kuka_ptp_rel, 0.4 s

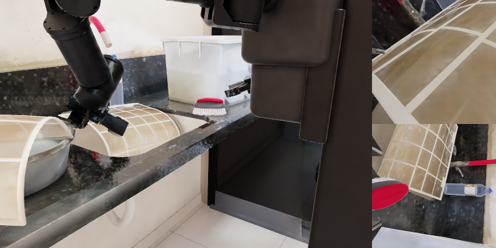R joints 76 -40 -11 -152 -24 5 -14, 248 -218 96, 88 27 -38, 31 -95 3, 81. L joints 80 132 28 -108 -22 39 15, 555 233 50, 82 -39 -41, -3 70 -72, 24. Camera -268 811 328, 54 -78 -30, -82 -57 0

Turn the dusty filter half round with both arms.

R: PTP_REL {A1 0.24, A2 0.40, A3 -1.84, A4 0.15, A5 -2.36, A6 -0.27, A7 0.96}
R: GRIP(81.7)
L: PTP_REL {A1 -0.13, A2 1.38, A3 -0.81, A4 0.88, A5 -0.58, A6 -0.07, A7 -1.36}
L: GRIP(0.0)
